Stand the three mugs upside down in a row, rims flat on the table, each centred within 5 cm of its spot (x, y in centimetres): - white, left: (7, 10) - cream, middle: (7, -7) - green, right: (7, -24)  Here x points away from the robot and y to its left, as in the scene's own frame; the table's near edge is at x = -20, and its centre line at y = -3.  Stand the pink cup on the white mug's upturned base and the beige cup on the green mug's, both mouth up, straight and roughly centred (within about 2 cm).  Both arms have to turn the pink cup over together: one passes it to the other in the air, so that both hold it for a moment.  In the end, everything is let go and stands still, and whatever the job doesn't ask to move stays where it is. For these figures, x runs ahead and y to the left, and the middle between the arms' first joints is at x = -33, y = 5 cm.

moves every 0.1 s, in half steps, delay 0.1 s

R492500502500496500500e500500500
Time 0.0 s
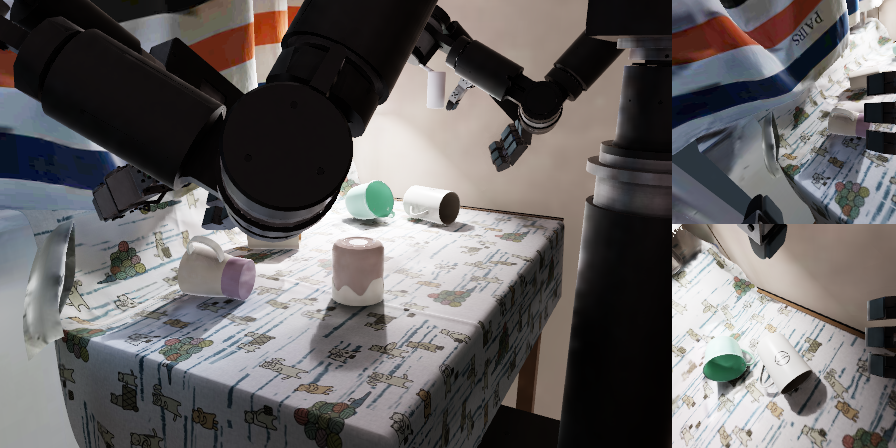C515 R576536607432561541447421530114e596520540 L444537419418536544547498588114e486521358

R471502503502482499500e502502496
R441504506502466499500e505504497
R412504505503450498500e505504497
R388504498504436495500e508506498
R369506486505424493500e508508498
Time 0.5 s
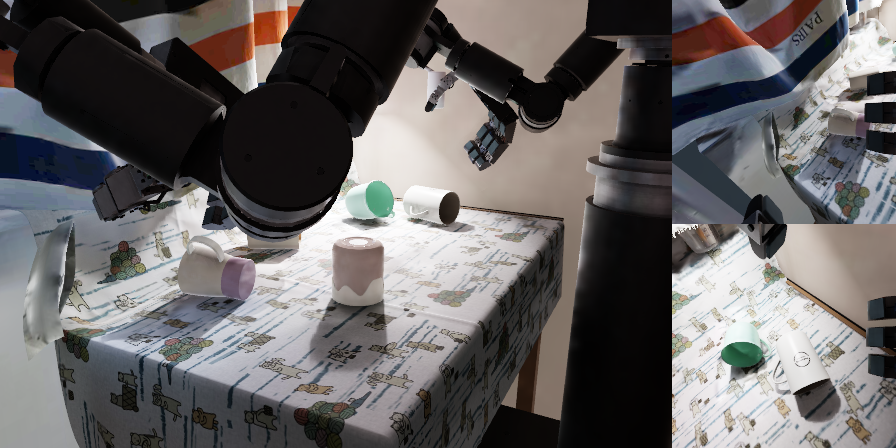C515 R561536608424562520439421512114e597521540 L444536419418536544547498588114e486521358

R355508469507416489500e511508498
R348512445510410485500e511508498
R349518423512408484500e511510498
R357524405515406482500e512510500
R370528388517406478500e512510500
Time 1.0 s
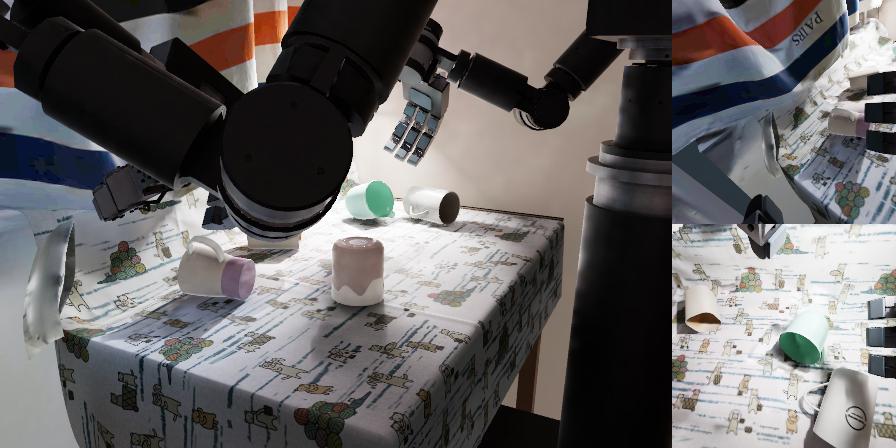C515 R522539596440573467443432455114e599523541 L444536419418536544547498588114e486521358

R387534378518412480500e510508501
R406538374519416482500e511508503
R428540376519422482500e511508503
R443540383519432484500e508508502
R460538396516442488500e508506502
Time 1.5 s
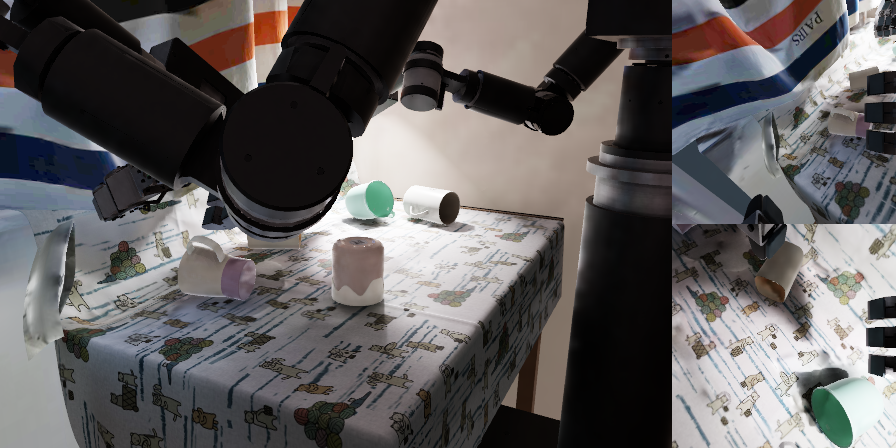C515 R496549565490588453485452413114e601525542 L444537419418536544547498588114e486521358

R474532416514454492500e508506502
R485526435510466494500e507504500
R493516460505480497500e503502498
R498506480502492499500e502500496
R501502490
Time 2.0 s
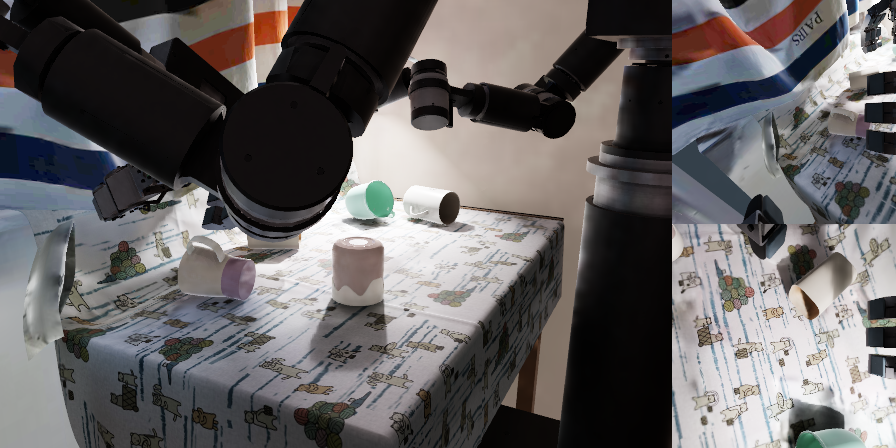C515 R491555550509592463511462408114e602526543 L444537419418536544547498588114e486521358

R502500492
R501500490
R501500490
R502500492
R502500492
R500500493
R502500492
R501500490
R501500490
R502500492
R500500493
R499500491
R501500490
R502500492
R502500492
R502500492
R502500492
R502500492
R501500490
R499500491
R500500496
R501500495
R501500495
R500500496
R501512495
R501524495
R501530495
R502530496
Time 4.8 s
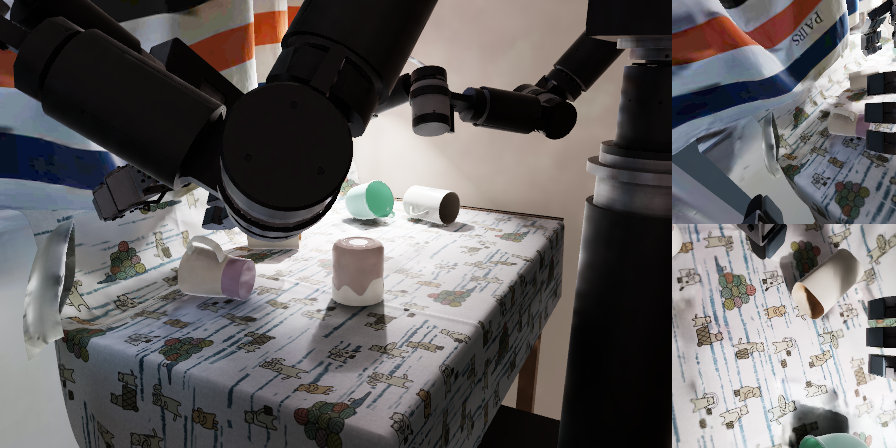C515 R491558549509592463511462408114e603526543 L444537419418536544547498588114e486521358

R502528496
R501528495
R501528495
R501518495
R501518495
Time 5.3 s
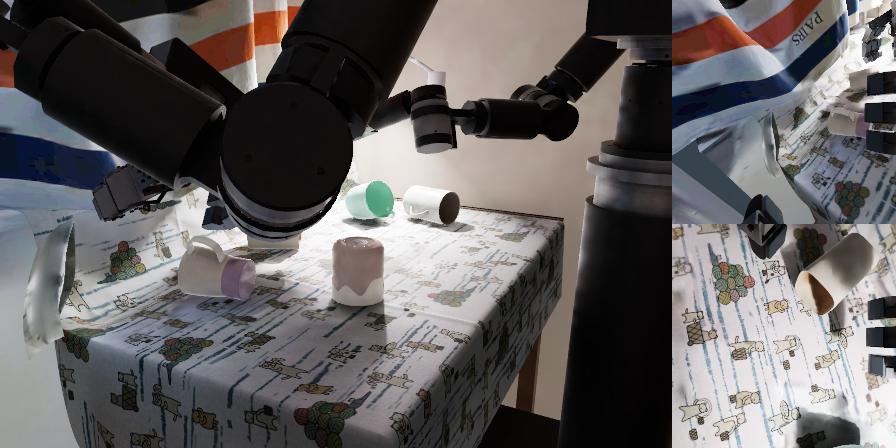C515 R491566550510592463511462408114e604527544 L444537419418536544547498588114e486521358

R501524495
R503528494
R504528495
R501528495
R501528495
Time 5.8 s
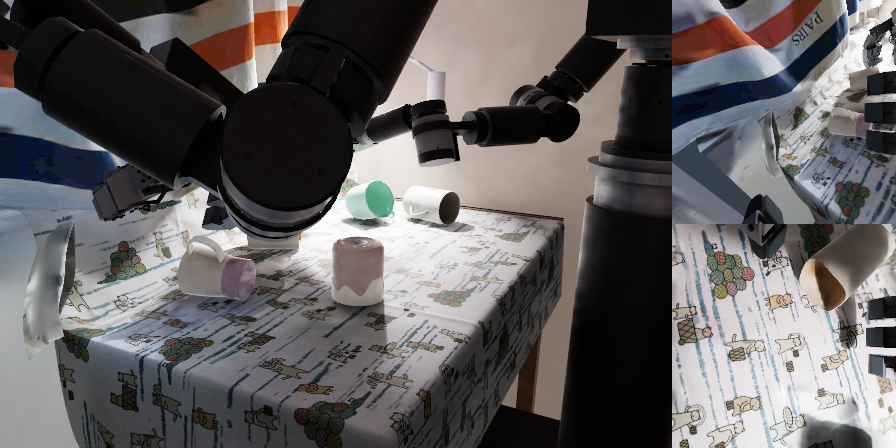C515 R491572549509592463511462408114e605528544 L444537419418536544547498588114e486521358

R501528495
R501518495
R504504484
R507500473
R509500467
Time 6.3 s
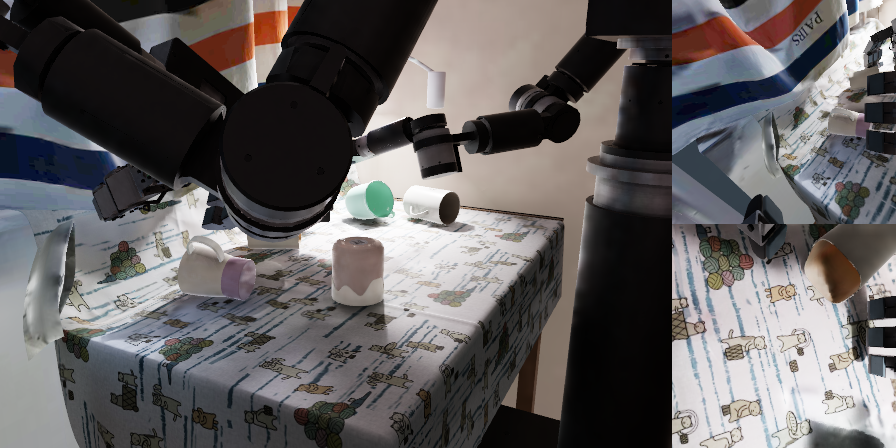C515 R492577549510593463511462408114e605528544 L444537419418536544547498588114e486521358

R509500464
R509500464
R508500465
R506500471
R509500472
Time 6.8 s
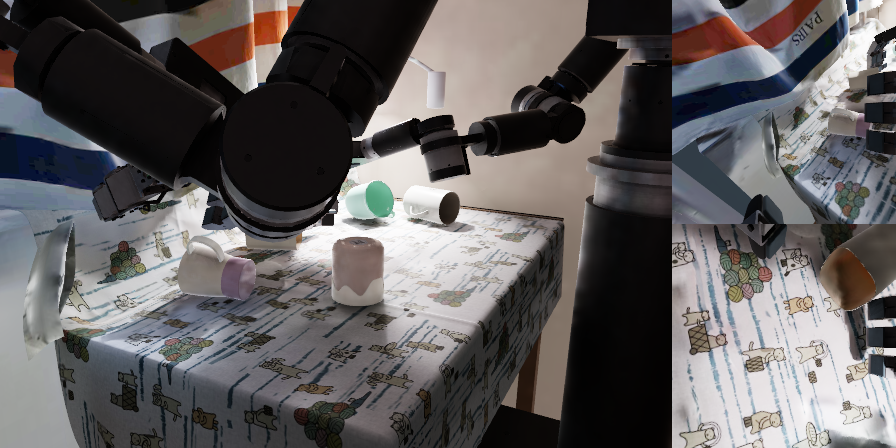C515 R494577542510593463511462408114e606528541 L444537419418536544547498588114e486521358

R510500469
R509500467
R508500465
R508498465
R510498466
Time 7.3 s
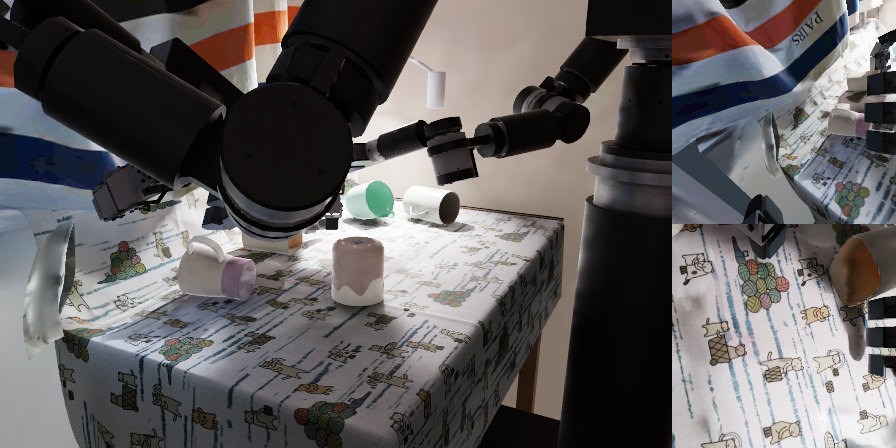C515 R496577535510593463511462408114e607527537 L444537419418536544547498588114e486521358

R507500473
R507500473
R509500467
R509500467
R509500467
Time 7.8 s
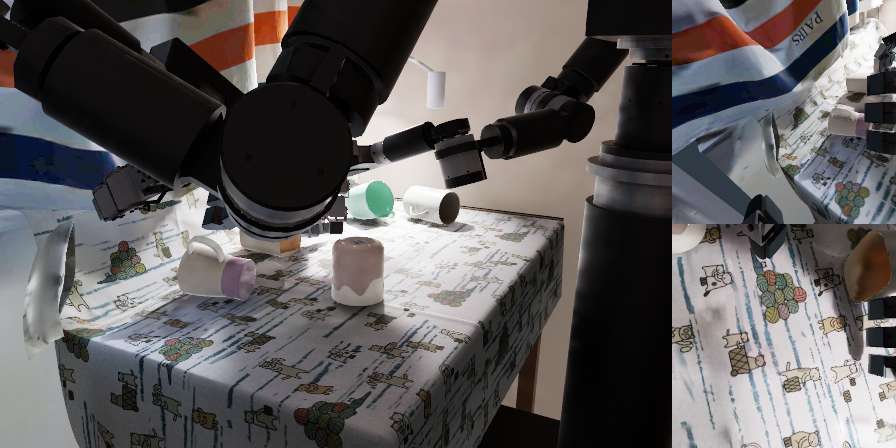C515 R498577528510593463511462408114e607526533 L444537419418536544547498588114e486521358

R509498467
R509498464e496496493
R508498470e495498496
R500488496
R495474515
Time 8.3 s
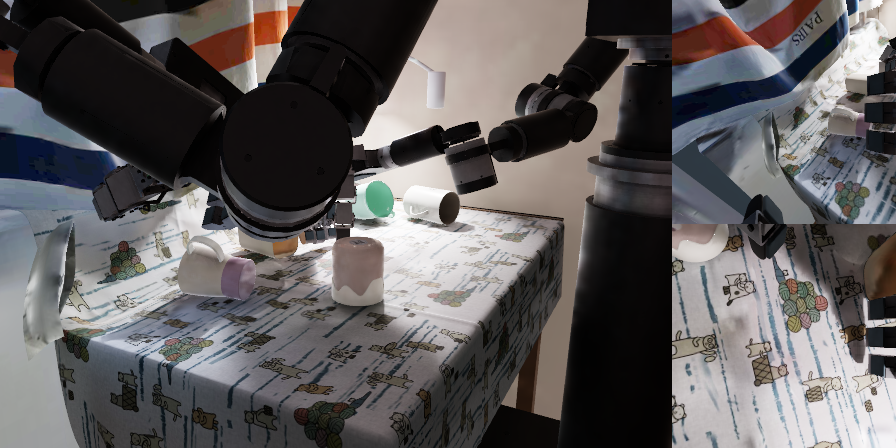C515 R500578522511592464511462408114e607526531 L444537419418536544547498588114e486521358

R497444511
R501418502
R499408494
R499408494
R499446494e485494502
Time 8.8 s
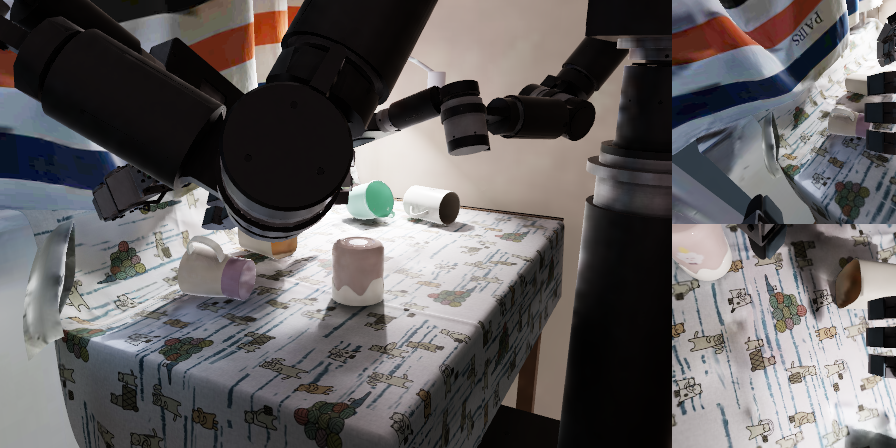C515 R500560525511593465511463408114e606525531 L444537419418536544547498588114e486521358

R500486493e492498507
R500498496
R502500496
R501500495
R500498496
R500498496
R501500495
R501500495
R501500495
R501500495
R502500496
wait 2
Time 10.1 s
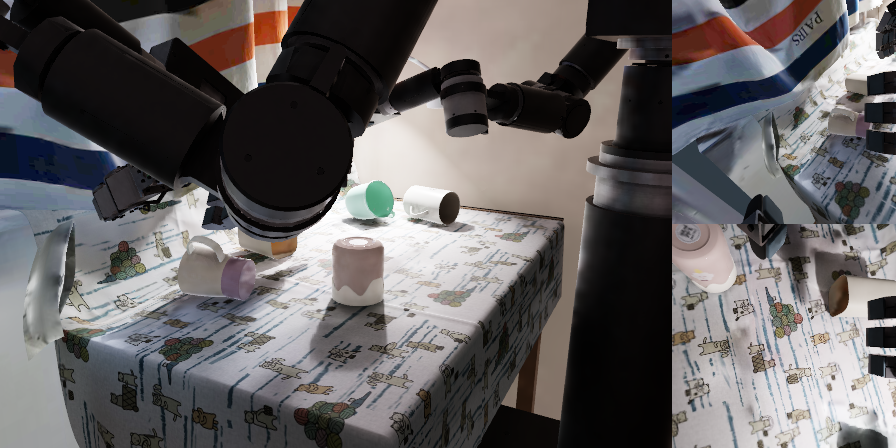C515 R499554523510593463512462408114e604524531 L444537419418536544547498588114e486521358

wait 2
R505496529500512500500e500500500
R527490609500542500500e501500502
R565482696503576501500e505502504
R613480742507600500500e505502509
R646480727510604501500e504502511
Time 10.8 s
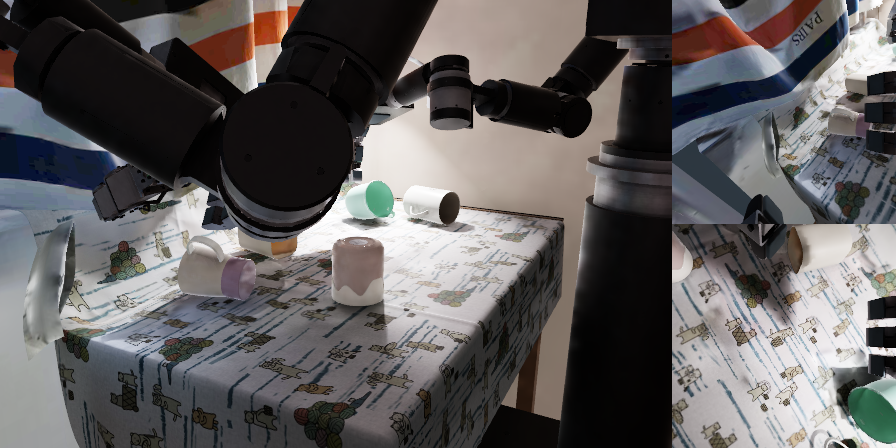C515 R509552552494593463475463411114e605524532 L444537419418536544547498588114e486521358

R651482680512592500500e504502511
R603488602509556499500e502502508
R544494539503522501500e502502503
R508498507
hold
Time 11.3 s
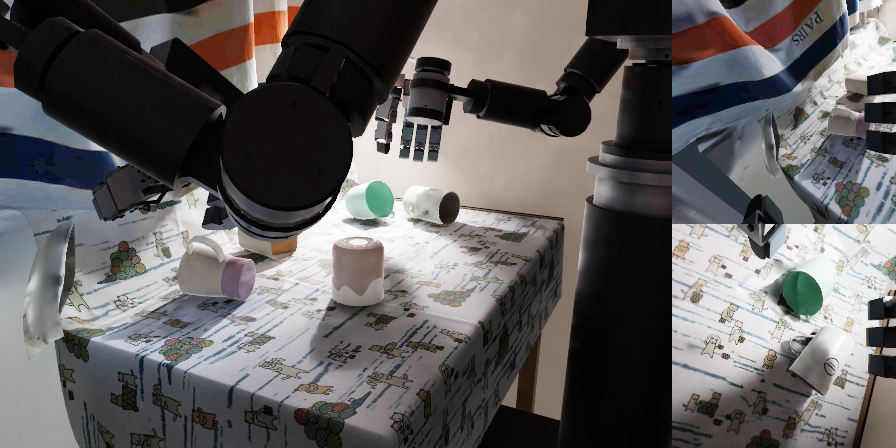C515 R535549585477595478431468435114e606525534 L444537419418536544547498588114e486521358

hold
hold
R529522513498510497500e508502498
R599568542492534491500e531508489
R658596561491552484500e548512486
R636574546496542486500e541510490
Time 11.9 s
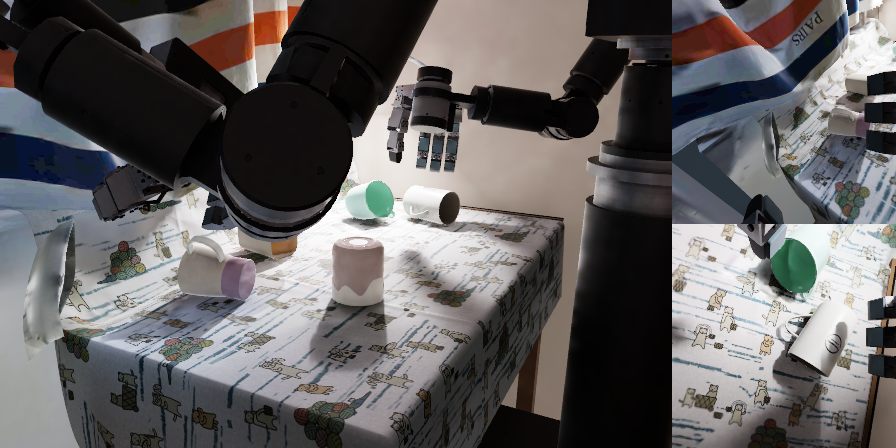C515 R548557590476594478421468449114e609526533 L444537419418536544547498588114e486521358

R565532520499518494500e519504496
R514506504
hold
hold
hold
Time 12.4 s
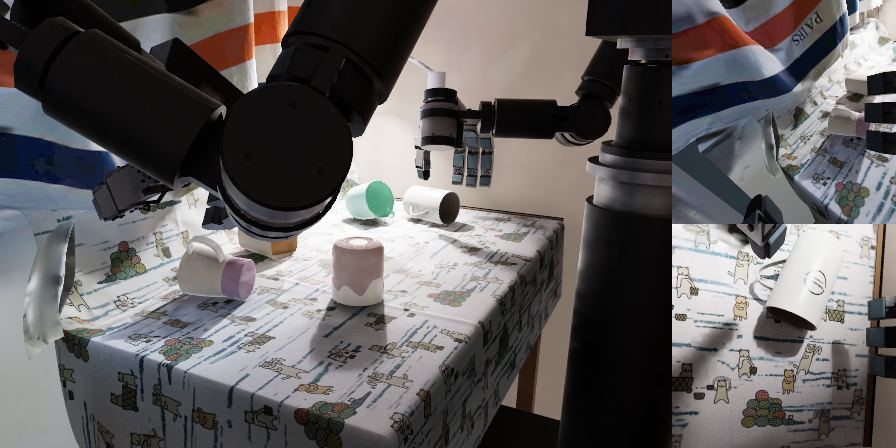C515 R562565594478595479413472461114e614527532 L444537419418536544547498588114e486521358

R499512498
R497524495
R496528493
R494528494500502500500
R495526496
R497524495
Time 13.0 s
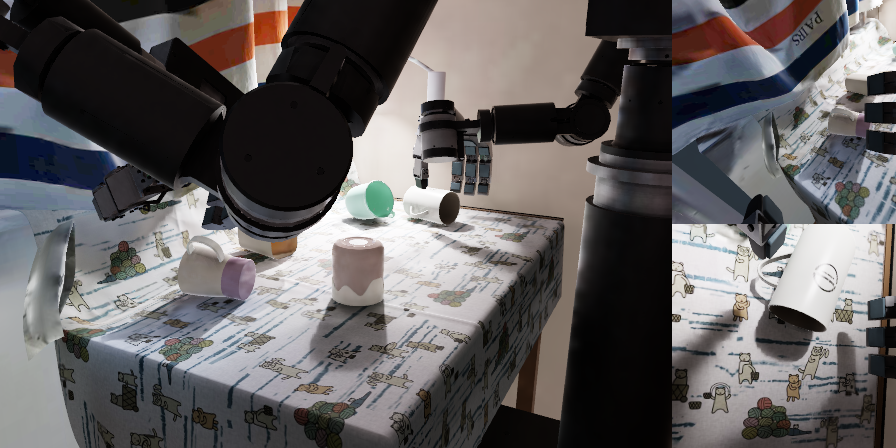C515 R560571594478596481413472461114e614527532 L444537419418536544547498588114e486521358

R496526493
R496526493e494502513
R497528495500502500500e492502514
R495528496
R494528494
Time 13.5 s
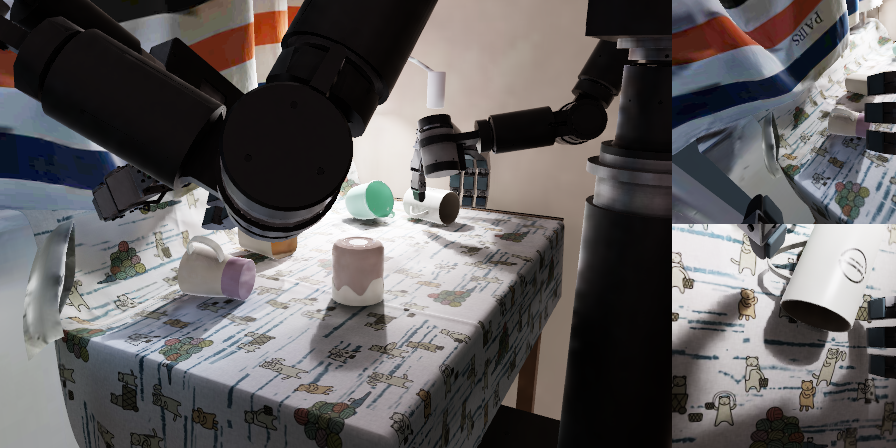C515 R559578591477595480412471461114e613527533 L444537419418536544547498588114e486521358

R496524493
R507518505500502500468
R518510515500502500468
R513506511500500500507
R505502504500500500475
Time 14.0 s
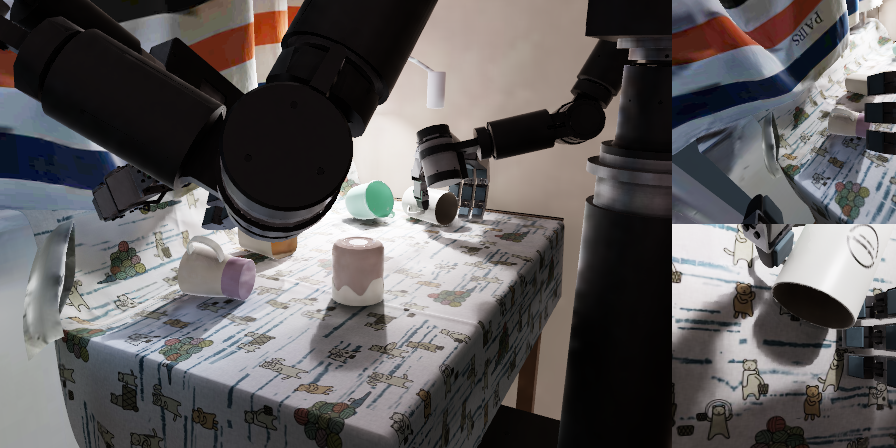C515 R560582592477595480412471462083e613527533 L444537419418536544547498588114e486521358

R501500502500500500478
hold
hold
hold
hold
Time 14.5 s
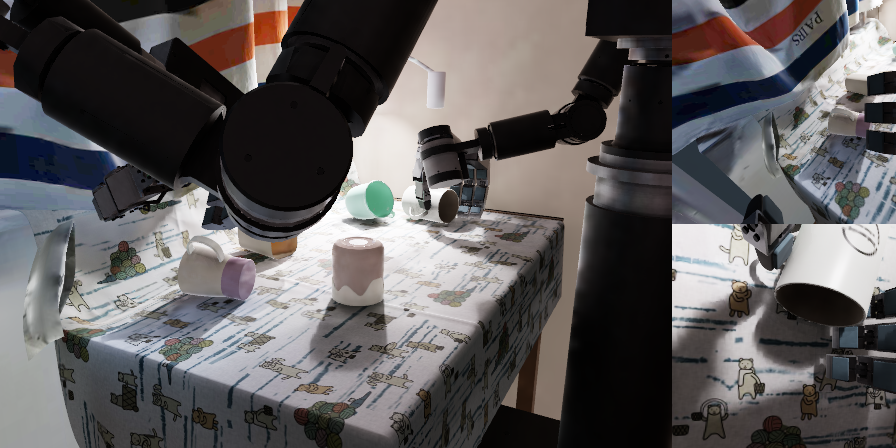C515 R560583593477595481412471462060e613528534 L444537419418536544547498588114e486521358

hold
R500472500
R502444499
R500432500
R498432501
R498462501e497502511
R498492501e500504512
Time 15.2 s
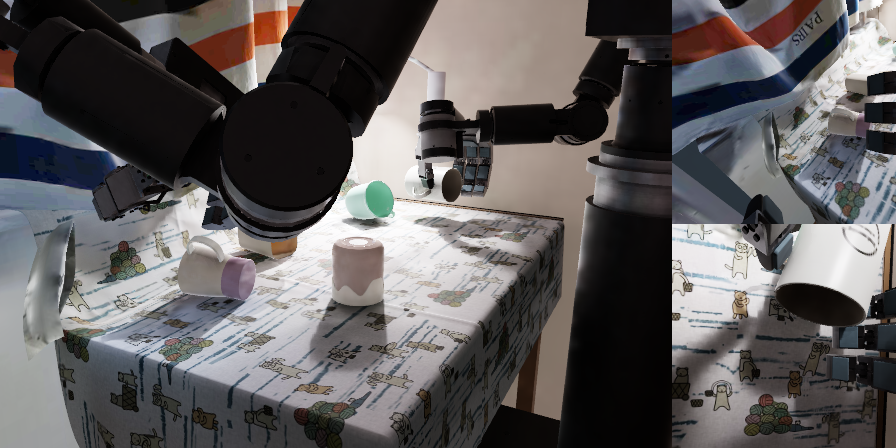C515 R561569593478595480412472462060e614528534 L444537419418536544547498588114e486521358

hold
hold
hold
R489494504505496504500e505502501
R461474516518484515500e518510508
R423448522532466528500e535518517
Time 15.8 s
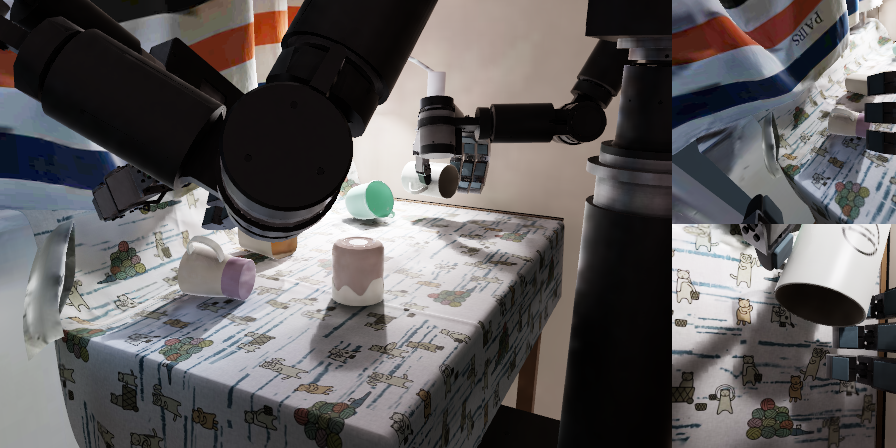C515 R558567594475595483414470459060e615529535 L444537419418536544547498588114e486521358

R388426507539450540500e550524526
R371410466542436548500e559524533
R367404411538422550500e569524539
R385412350532414546500e571522542
R420432306521414541500e569516543
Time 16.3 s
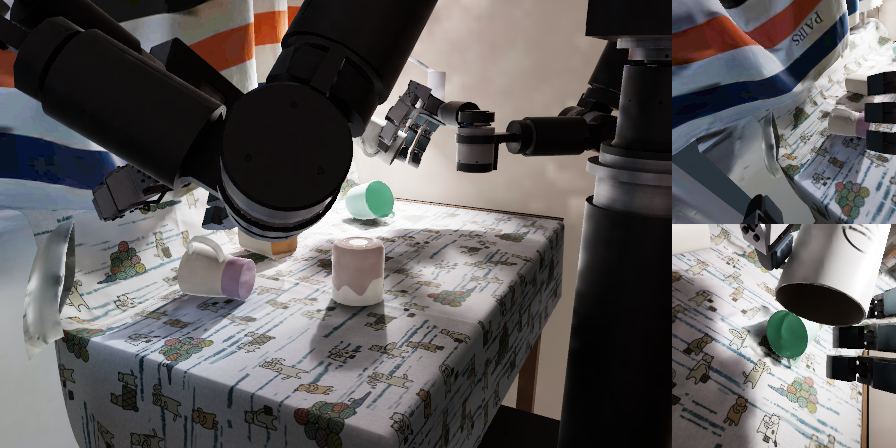C515 R527545583443581490467465412059e628534543 L444537419418536544547498588114e486521358

R458454284509416532500e565510541
R496474290503424521500e559506538
R519488329499440514500e546502531
R519496397500464507500e527500519
R508500463501486502500e511500507
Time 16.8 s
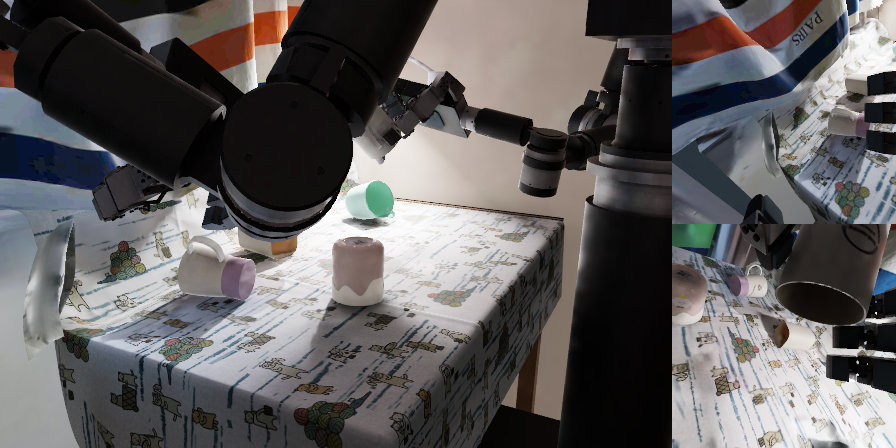C515 R521536533442568454536471411059e643537552 L444537419418536544547498588114e486521358

R501502495
hold
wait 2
L505500525507496492500e506506518
L519490596526486469500e515518565
L542466679545480442500e527524623
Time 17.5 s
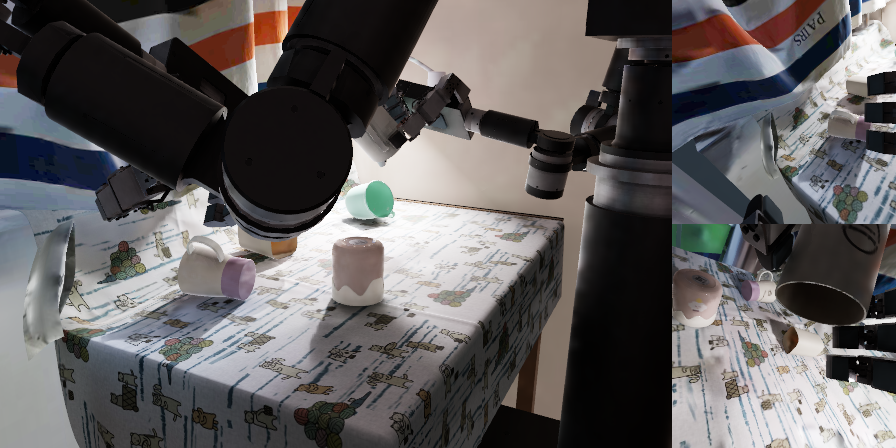C515 R522536530444568452539471413059e644537553 L445536423419539543544492590114e487522363

L566426737554486425500e532512662
L586384755552498421500e533490680
L590366718541508432500e530472659
L566396637526510457500e520472602
L526456552510506485500e507486540
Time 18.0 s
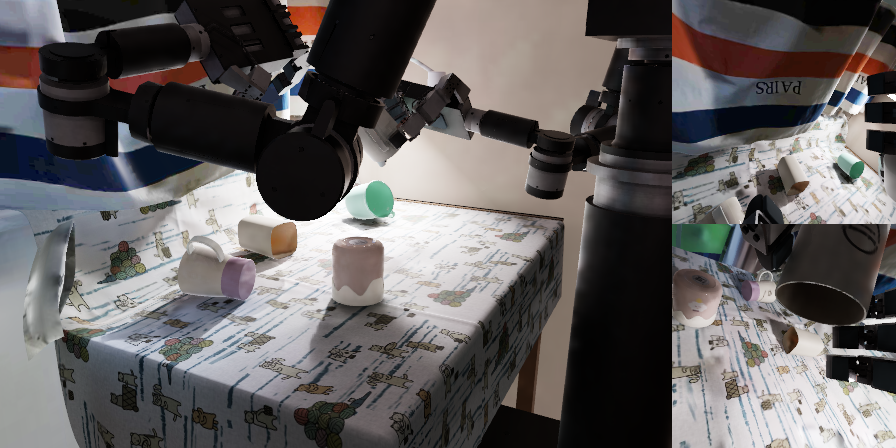C515 R522536530444568452539471413059e644537553 L464513478450563559516439578114e494522398

L504490511
hold
hold
hold
L518504519499502487500e513502511
L568518569495506456500e543504535
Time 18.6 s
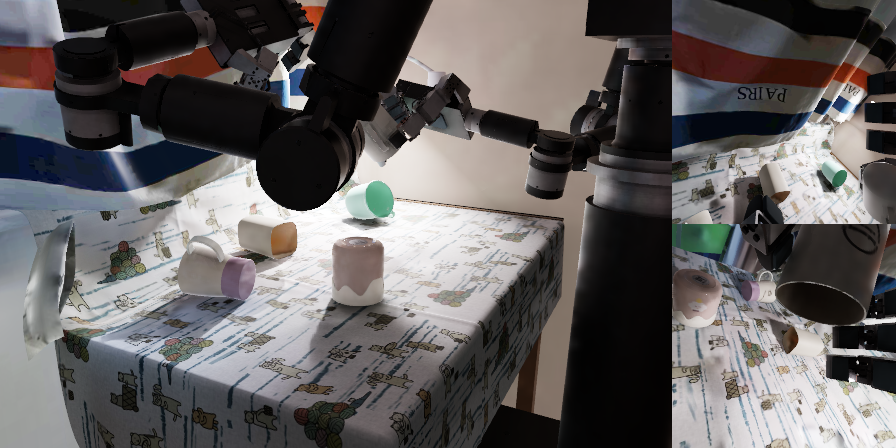C515 R522536530444568452539471413059e644537553 L466510483454564562514436576114e497520405

L630526621491514424500e577502561
L672520641485522411500e592494571
L675510625482526421500e586488564
L626500582486520448500e557488543
L551496533493508481500e526494517
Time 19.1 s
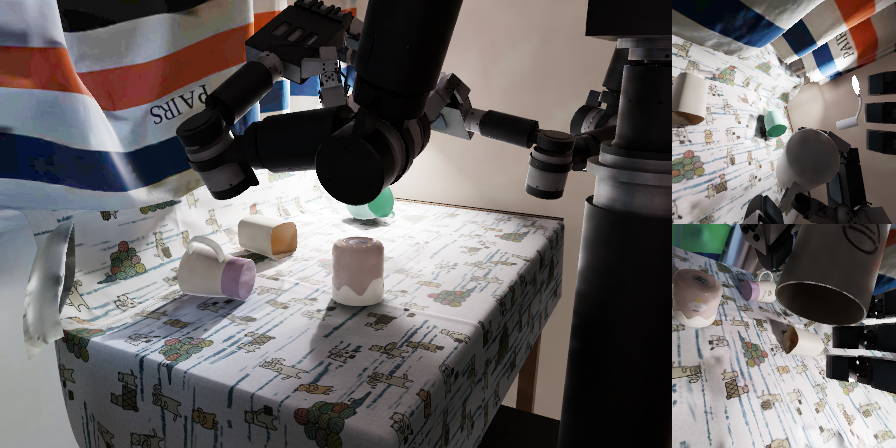C515 R522536530444568452539471413059e644537553 L502515511513583554489447584114e513519417

L510498506
L500500500
hold
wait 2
L500510507
L501520513
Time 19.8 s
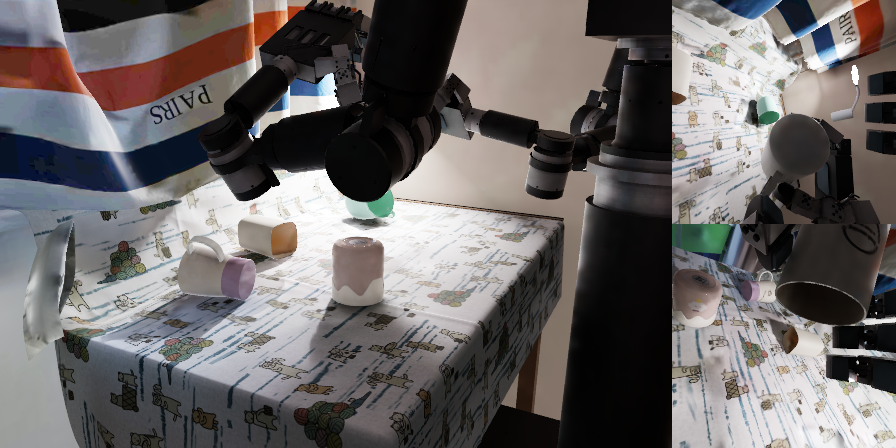C515 R522536530444568452539471413059e644537553 L506515514518583553488449585114e516518419

L502522515502500499500
L502522515
L502522515
L500518512
L502516511
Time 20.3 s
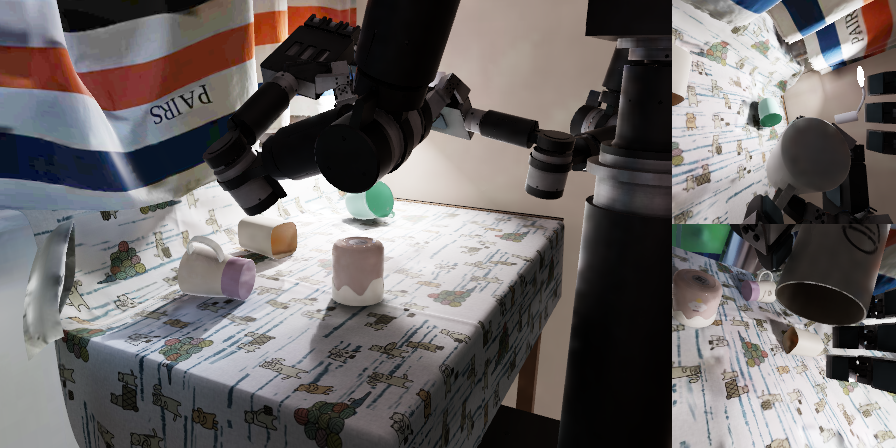C515 R522536530444568452539471413059e644537553 L506521518518582554487448584114e513516421

L502516511
L502516511502500499500
L502514511
L501512509
L500512507
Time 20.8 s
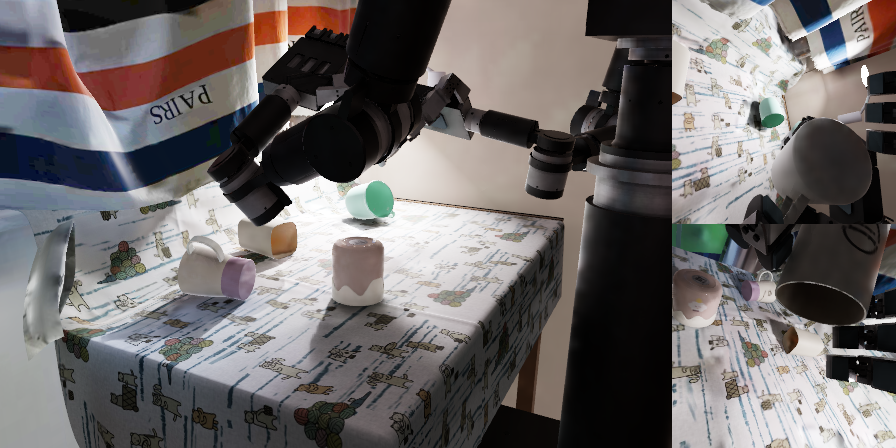C515 R522536530444568452539471413059e644537553 L506525521518582554486447584114e510514423

L501510506
L501508506
L501508506
L501508506
L500506504
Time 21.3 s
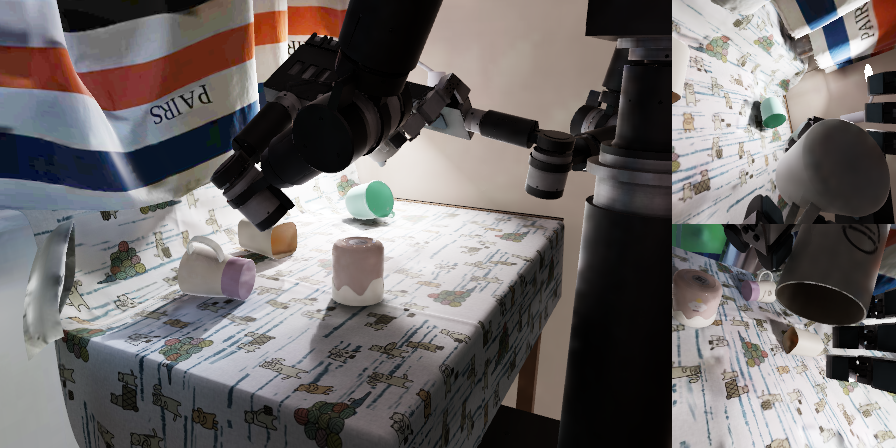C515 R522536530444568452539471413059e644537553 L506528523519582554486447584114e508512424

L501494513502500499465
L504482523502500499465
L505488516500500500483
L501496506500500500476
hold
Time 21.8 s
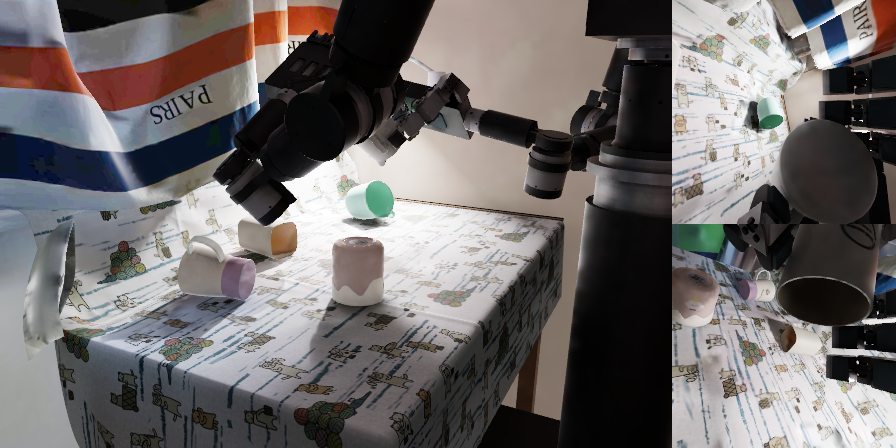C515 R521536531443568453538471412059e644537553 L507526526519582554486447584058e506509426

hold
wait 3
L500498500
L500496500
hold
hold
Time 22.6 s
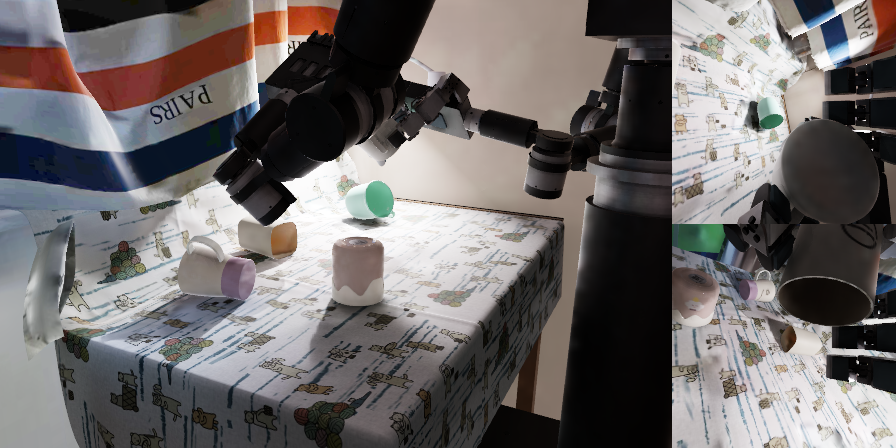C515 R521536531443568453538471412059e644537553 L507526526519582554486447584057e506509426

hold
hold
R500500500500500500529
R500500500500500500529
R501500502500502500508
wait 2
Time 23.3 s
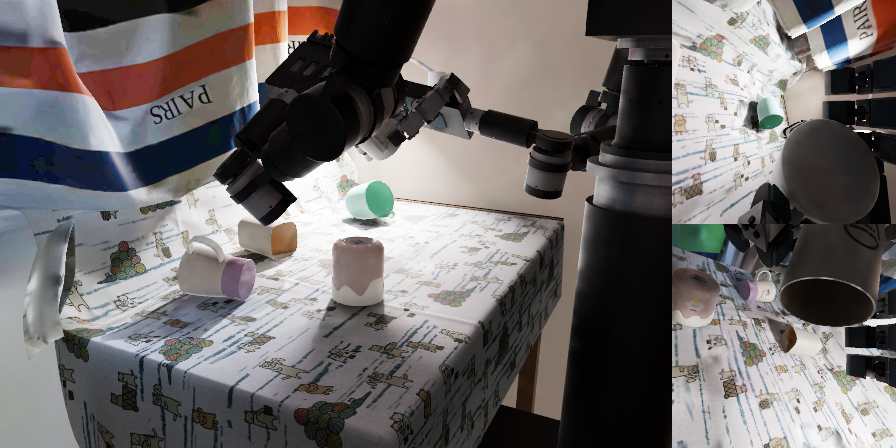C515 R522536531443568453539471412086e644537553 L507526526519582554486447584057e507509426

hold
hold
R507498492500500500529
R514498480500500500529
R511498482500500500509
R505500493
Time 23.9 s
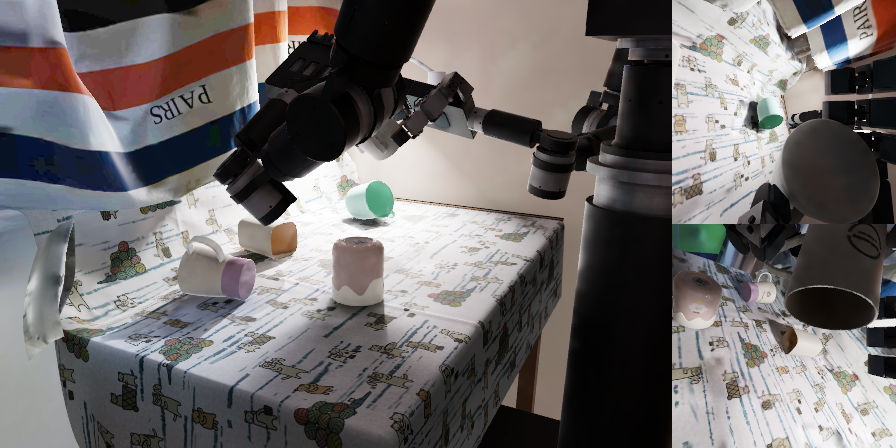C515 R523535529443567453539472412114e645536552 L507526526519582554486447584057e507509426

hold
R520470518
R539440535
R547430542
R548432539
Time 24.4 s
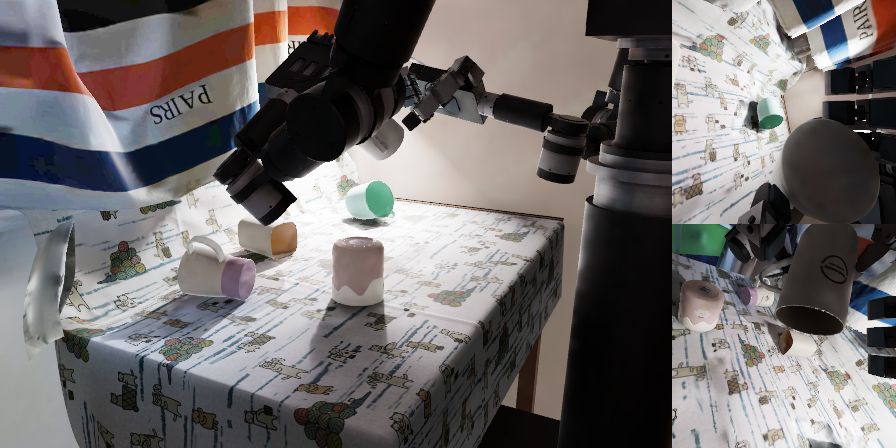C515 R529527532443567453539472412114e650536554 L507526526519582554486447584057e507509426

R548432539
R547432542
R527462523
R507492505
hold
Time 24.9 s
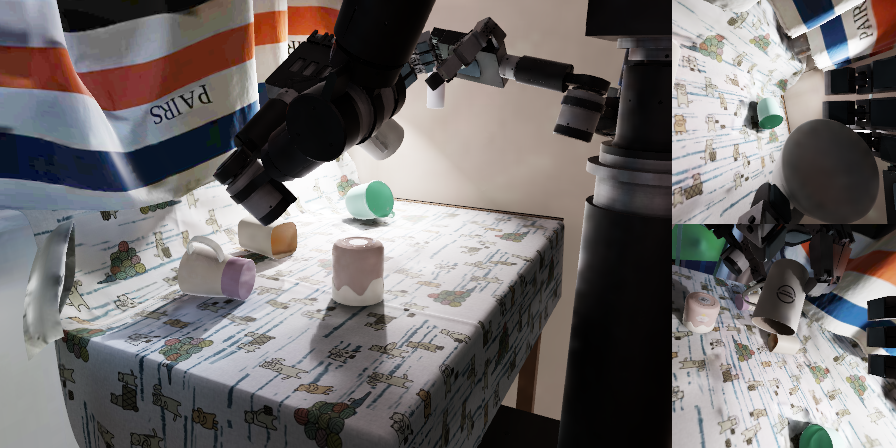C515 R538512541442567453538471412114e658535559 L507526526519582554486447584057e506509426

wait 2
L499512491496504509500e493502495
L498542473484516537500e478504483
L485582446470526568500e459504469
L460608424462530587500e447506457
L439612411461528588500e445502453
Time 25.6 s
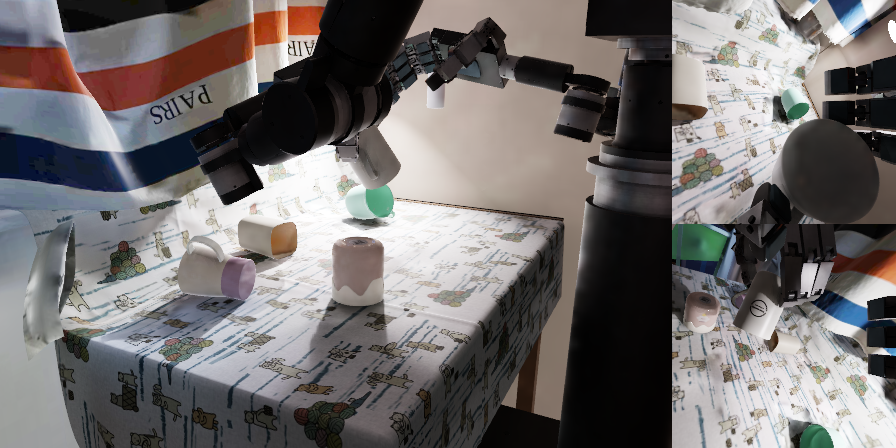C515 R539512541442567453538471412114e658535559 L505538518495591540515461591057e501510422

L428592417465522576500e453500458
L446556443478512550500e470500471
L475520477491504521500e487500486
L495504496
hold
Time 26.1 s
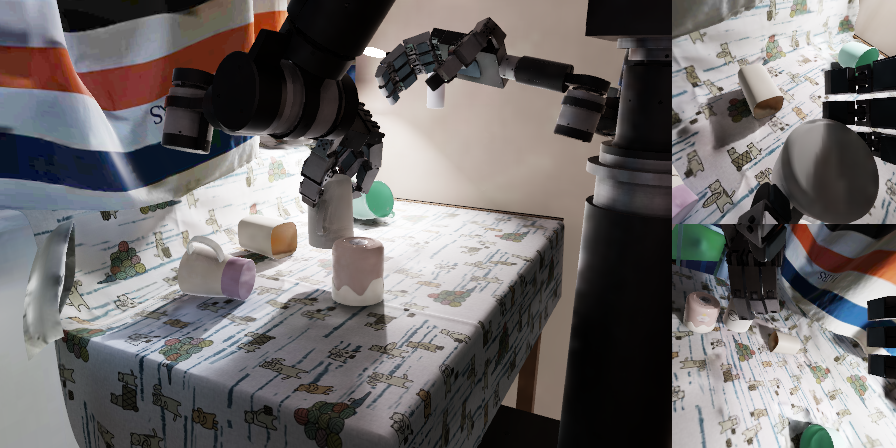C515 R539512541442567453539471412114e658535559 L494554503457587524538493592057e493510414

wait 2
L500512500
L498524501
L497530499
L499530498
L500526500
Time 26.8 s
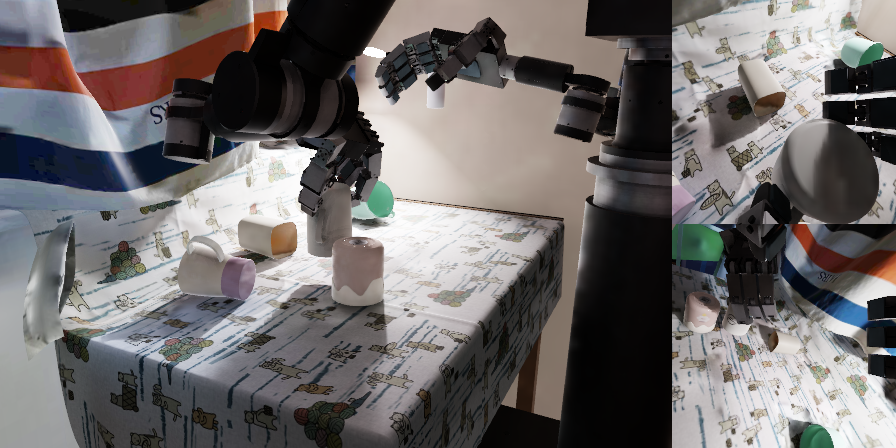C515 R539512541442567453539471412114e658535559 L493559504457587525538493592057e493510414

L500520500
L500522500
L500526500
L500528500
L498528501
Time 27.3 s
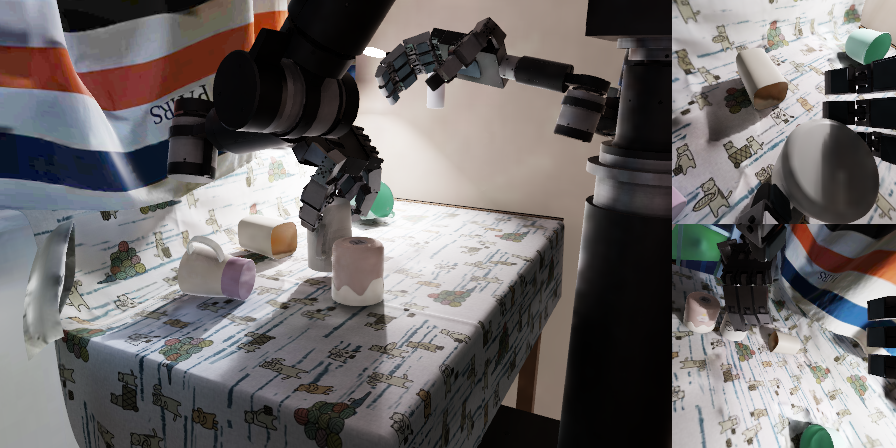C515 R539512541442567453539471412114e658535559 L493565504457587525538493592057e493510415

L497528499
L500520500
L500512500
L500512500
L500506500501500502529
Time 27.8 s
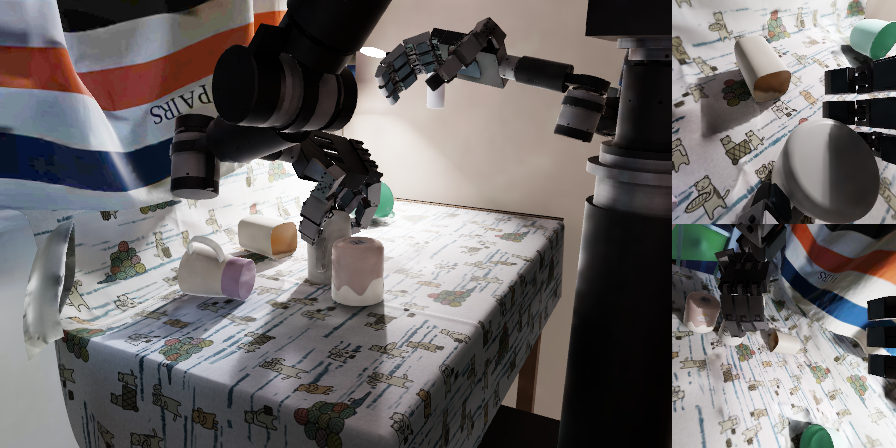C515 R539512541442567453539471412114e658535559 L493571504457587524539493592057e492509416

L500502500501500502529
L500500500500500500508
hold
hold
hold
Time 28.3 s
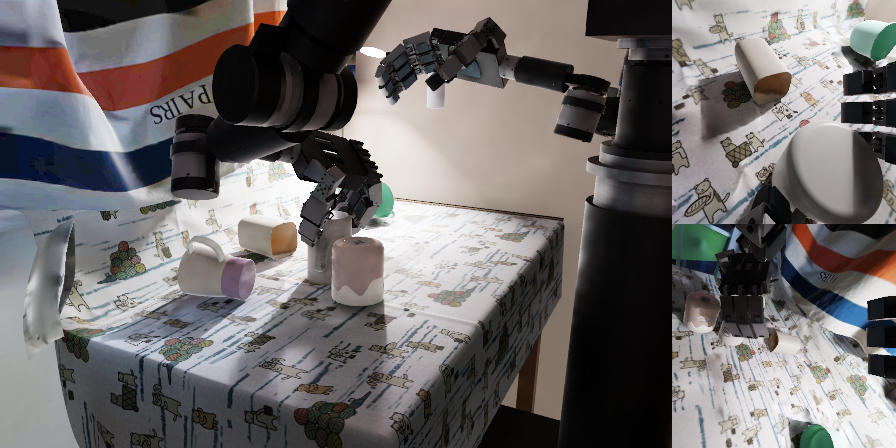C515 R539512541442567453539471412114e658535559 L493571504456586525539493592084e492509416

hold
L492498491500500500531
L484498481500500500531
L485500483500500500510
L495502491
hold
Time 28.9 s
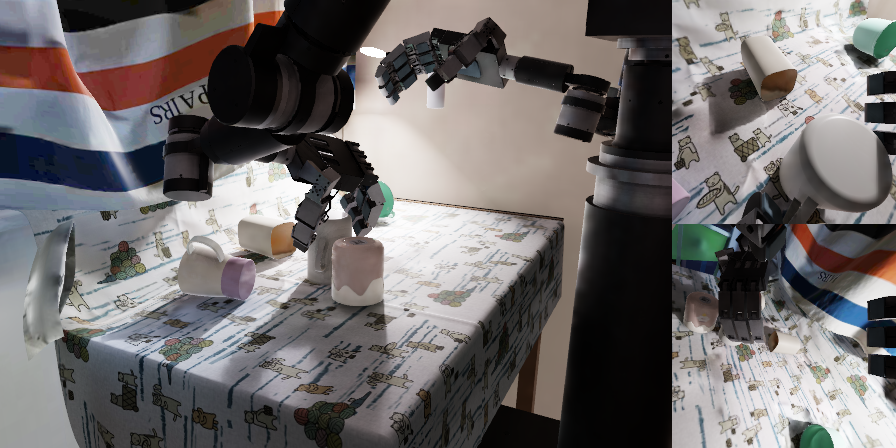C515 R539512541442567453539471412114e658535559 L491571501456587525539493592114e492510414

L509464495
L519430489
L522420487
L523424484
L512456493
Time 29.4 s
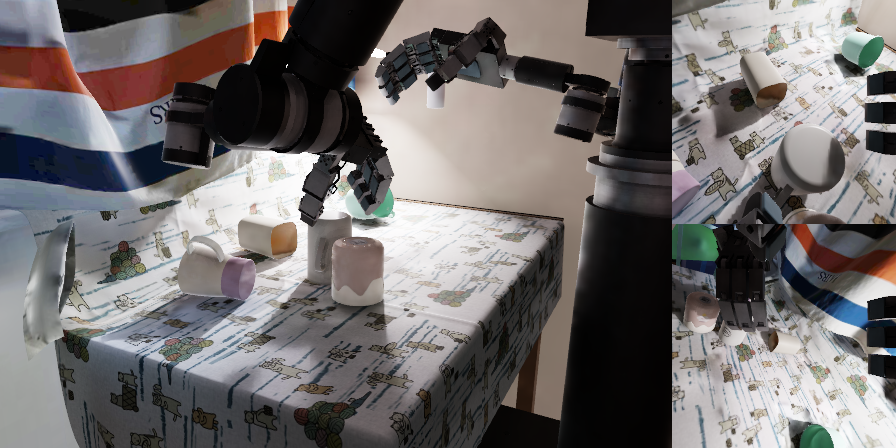C515 R539512541442567453539471412114e658535559 L495557499457587524538494592114e494514410

L503490498
L500500500
hold
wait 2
L499498503504500502500e505504497
L495494512516498507500e519516493
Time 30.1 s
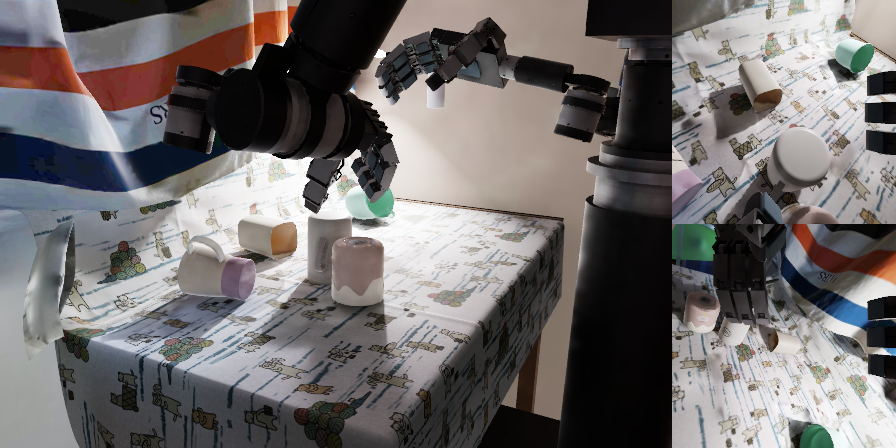C515 R539512541442567453539471412114e658535559 L496553498456586525539493592114e495516408

L484486521529494511500e536530486
L469482518540488516500e552540479
L452482505542482524500e566548471
L432488482540474532500e577550462
L413494454535470540500e582548454
